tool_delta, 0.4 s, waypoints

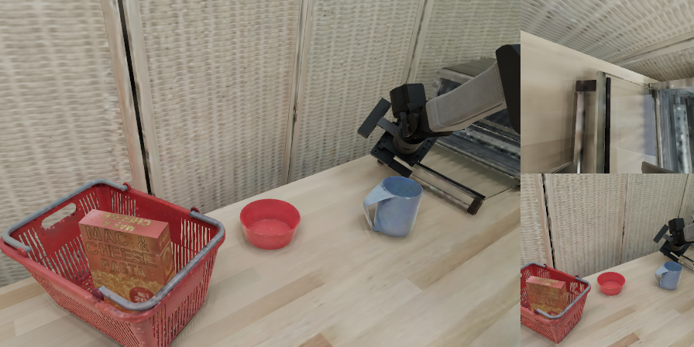R 384 441 809, 24 61 76, 59 -71 38, 74. Camera 497, 1 51 86, 100 -1 0

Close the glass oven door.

R486483497504494499499
